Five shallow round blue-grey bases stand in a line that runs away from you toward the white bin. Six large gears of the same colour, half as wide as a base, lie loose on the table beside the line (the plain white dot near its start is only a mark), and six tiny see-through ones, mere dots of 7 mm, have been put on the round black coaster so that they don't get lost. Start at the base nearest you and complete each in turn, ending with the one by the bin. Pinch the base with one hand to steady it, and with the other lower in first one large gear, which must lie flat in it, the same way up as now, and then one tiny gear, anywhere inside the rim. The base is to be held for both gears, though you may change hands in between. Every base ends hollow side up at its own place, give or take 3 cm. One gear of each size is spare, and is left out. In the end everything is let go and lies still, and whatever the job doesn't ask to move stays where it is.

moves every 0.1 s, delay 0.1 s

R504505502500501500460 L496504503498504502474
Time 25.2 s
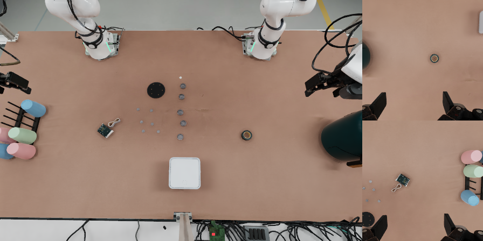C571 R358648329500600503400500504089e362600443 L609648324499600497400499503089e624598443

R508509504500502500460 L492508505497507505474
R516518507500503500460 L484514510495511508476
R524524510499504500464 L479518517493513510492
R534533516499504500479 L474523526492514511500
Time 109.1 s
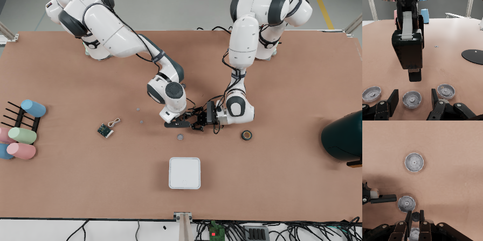C571 R493757342503600502400503501016e407639411 L500759343407536504505501600056e571642416

R496498491498503504490 L493502493501498502500
R496498491498503504490 L494503494
R496498492498503504490 L495503497
R496498492498503504490 L497501498
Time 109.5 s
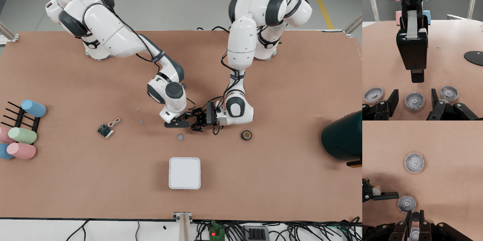C571 R493757342503600502400503501016e407639411 L499760342406535503504500600056e569643416

R496498492499503504490 L498500497
R496498492499503504490 L499499497
R496497491498503504490 L499499497
R496498491498503503490 L498499498
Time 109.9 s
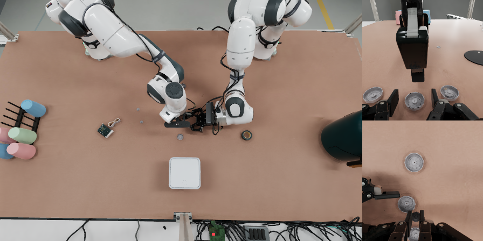C571 R493757342503600502400503501016e407639411 L499760342406535504504500600056e569644416

R496498492498503503490 L498499498
R496498492498503503490 L498499498
R496498492498503503490 L498499498
R496498492498503503490 L498499498
R496498492498503503490
R497498493499502503490
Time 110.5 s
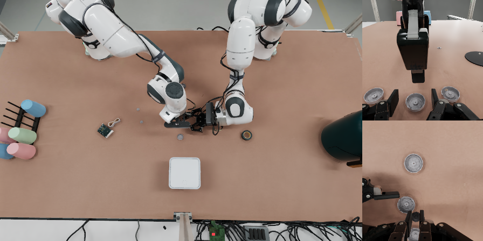C571 R492757342502600501400502502016e407639411 L498760341406534503503500600056e569644416

R498498495
R500499497
R500500498
hold
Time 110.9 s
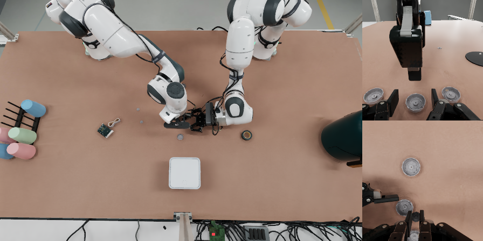C571 R492757340500600500400500503016e407639411 L498760341406534503503500600056e568644417

L498504500
L494509500
L492512500
L491513501
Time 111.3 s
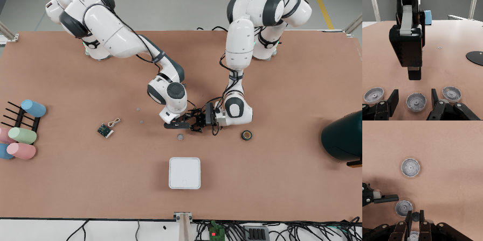C571 R491757340500600500400500503016e408639411 L498761341406534503503500600056e568645417

L491512501
L492510501
L493507501
L494506500
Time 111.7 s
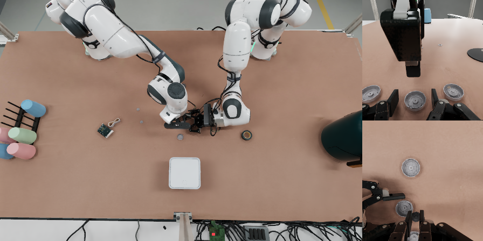C571 R492757340500600500400500503016e408640411 L496764341406535503504500600056e566648416

L495504500
L497502500
L498501500
L498501500e499500501
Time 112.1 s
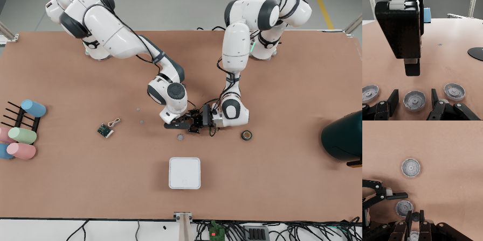C571 R492757340500600501400500503016e407640411 L495765341406534503504500600056e566649416

L498501500e499500501
L498501501
hold
hold
hold
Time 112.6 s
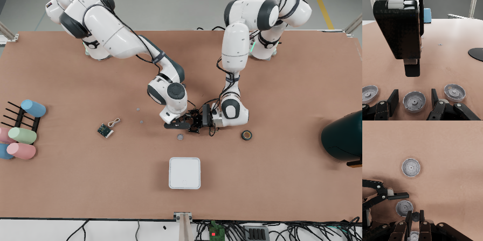C571 R492757340500600501400500503016e407640411 L494765342406534503503500600056e566650417

hold
R502503500 L500500500500500500460
R505506501 L500500500500500500460
R510512501 L500500500500500500460
R515516501 L500500500500500500462
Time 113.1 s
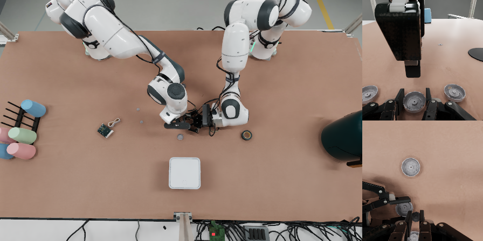C571 R492757340500600501400500503016e408640410 L494765342406534503503500600037e566650417

R518519500 L500500500500500500465
R519520499 L500500500500500500465
R517516498 L500500500500500500465
R514512497
